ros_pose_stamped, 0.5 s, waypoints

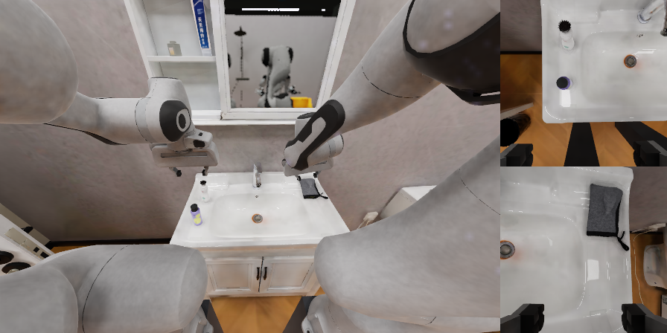R 433 -248 200, 6 -23 -97, -2 -97 23, 60. L 333 216 304, 2 -1 -100, 1 -100 1, 78. Camera -98 25 612, 83 -3 -55, -3 -100 0
right_pose: {position: {x: 0.4334, y: -0.2483, z: 0.2004}, orientation: {x: 0.993, y: -0.006, z: 0.030, w: 0.114}}
right_gripper: {position: 0.0596}
left_pose: {position: {x: 0.3328, y: 0.2155, z: 0.3039}, orientation: {x: 1.000, y: 0.003, z: 0.009, w: 0.005}}
left_gripper: {position: 0.0778}

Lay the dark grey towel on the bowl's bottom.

right_pose: {position: {x: 0.5536, y: -0.2793, z: 0.0713}, orientation: {x: 0.972, y: -0.022, z: 0.036, w: 0.230}}
right_gripper: {position: 0.0594}
